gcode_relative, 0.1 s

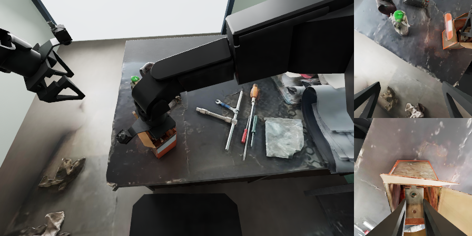R 428 91 106, 0 2 -100, 78 62 1, 25. L 500 299 244, 24 -34 -91, -82 -57 0, 91. Base. Camera 217 27 548, 50 1 -86, 0 -100 -2

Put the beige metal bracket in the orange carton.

T1 G91 G1 X1.7 Y-2.0 Z-9.8 A-0.5 B-0.6 C0.5 S19.3
T2 G91 G1 X0.0 Y0.0 Z0.0 A0.0 B0.0 C0.0 S92.0
